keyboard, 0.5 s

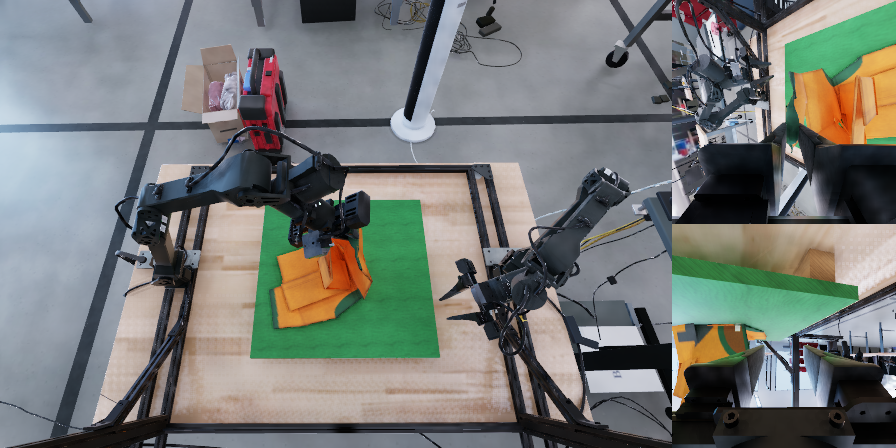R 255 779 148, -80 57 -20, 26 2 -97, 40. L 25 598 256, 64 76 -9, -77 64 1, 12. Camera 931, -1 91 42, 100 1 0

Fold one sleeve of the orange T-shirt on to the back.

R> x1 L> d29 f6 w6 l4 x12
